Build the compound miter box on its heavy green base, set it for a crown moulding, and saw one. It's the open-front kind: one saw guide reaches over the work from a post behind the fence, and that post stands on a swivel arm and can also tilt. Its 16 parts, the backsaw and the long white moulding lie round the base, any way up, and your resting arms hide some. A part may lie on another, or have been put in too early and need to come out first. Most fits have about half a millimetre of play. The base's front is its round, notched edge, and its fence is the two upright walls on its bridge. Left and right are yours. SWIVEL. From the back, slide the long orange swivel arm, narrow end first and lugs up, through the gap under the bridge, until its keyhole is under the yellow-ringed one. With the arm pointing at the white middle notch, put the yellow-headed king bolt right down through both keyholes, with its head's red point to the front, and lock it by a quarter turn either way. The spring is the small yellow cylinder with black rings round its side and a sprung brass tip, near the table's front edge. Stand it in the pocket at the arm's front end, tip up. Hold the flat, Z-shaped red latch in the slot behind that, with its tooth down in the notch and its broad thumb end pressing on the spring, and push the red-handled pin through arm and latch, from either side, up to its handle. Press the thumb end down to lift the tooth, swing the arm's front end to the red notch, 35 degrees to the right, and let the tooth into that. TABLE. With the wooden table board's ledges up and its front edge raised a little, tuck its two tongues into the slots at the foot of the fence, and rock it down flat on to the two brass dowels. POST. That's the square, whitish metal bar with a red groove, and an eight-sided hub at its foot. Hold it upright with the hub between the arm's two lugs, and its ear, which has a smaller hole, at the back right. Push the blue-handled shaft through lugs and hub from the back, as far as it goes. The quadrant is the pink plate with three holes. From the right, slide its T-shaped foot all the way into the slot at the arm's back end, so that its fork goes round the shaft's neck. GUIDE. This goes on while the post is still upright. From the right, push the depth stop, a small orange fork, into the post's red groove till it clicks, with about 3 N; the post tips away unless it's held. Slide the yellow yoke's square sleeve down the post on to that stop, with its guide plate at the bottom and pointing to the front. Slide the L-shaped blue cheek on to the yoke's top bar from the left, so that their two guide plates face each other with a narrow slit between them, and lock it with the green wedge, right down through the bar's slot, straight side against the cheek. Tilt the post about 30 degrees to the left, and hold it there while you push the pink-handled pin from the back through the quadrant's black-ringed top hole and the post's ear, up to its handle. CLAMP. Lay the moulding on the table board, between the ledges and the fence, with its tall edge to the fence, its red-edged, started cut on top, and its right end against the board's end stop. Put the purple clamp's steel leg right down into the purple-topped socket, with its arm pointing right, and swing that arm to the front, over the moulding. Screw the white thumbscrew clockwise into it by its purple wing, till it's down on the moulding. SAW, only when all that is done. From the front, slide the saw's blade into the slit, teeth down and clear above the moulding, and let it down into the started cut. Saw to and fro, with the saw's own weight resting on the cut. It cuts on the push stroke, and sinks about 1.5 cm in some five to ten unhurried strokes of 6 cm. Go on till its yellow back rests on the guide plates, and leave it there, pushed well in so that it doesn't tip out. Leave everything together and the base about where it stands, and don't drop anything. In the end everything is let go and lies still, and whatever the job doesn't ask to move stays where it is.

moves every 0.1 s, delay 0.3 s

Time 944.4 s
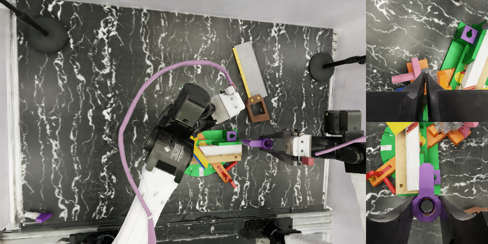C601 R582644222415552498501506600032 L545646244574564520542479412000

R492511508504497506490 L500503500
R492510507503498506490 L500502500
R493507506503498506490
R493504506503499506490
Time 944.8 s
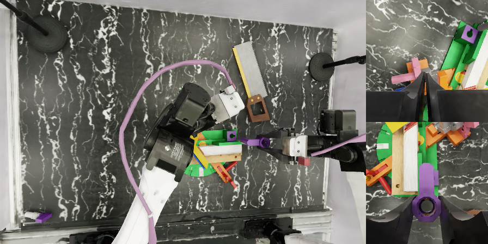C601 R582647222414552498499503600032 L545647244574565520542479412000

R494502507503499506490
R494502506502499506490
R494501505502499506490
R495502504501499505490
